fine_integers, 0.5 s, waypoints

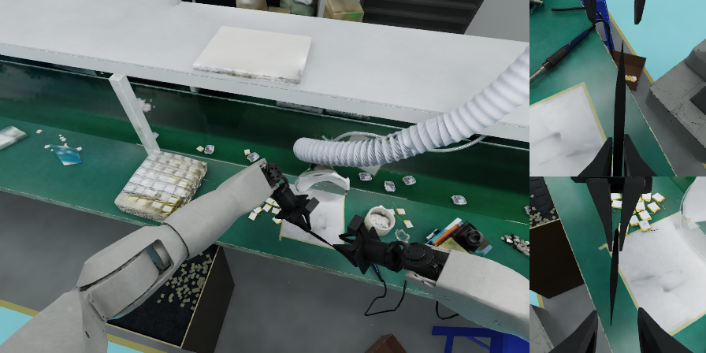R 447 -154 167, 48 60 -64, 78 -62 1, 31. L 508 -74 126, -49 -59 -64, -77 63 0, 9. Base. Camera 160 57 860, 59 0 -80, 1 -100 1
44713,-15426,16692,-23006,-11143,-10829,3138,50819,-7411,12595,9895,-20910,4593,914,0,0,0

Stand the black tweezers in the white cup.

46809,-12319,13148,-23006,-11143,-10829,3342,50769,-7405,12539,9828,-20968,4508,0,0,0,-6
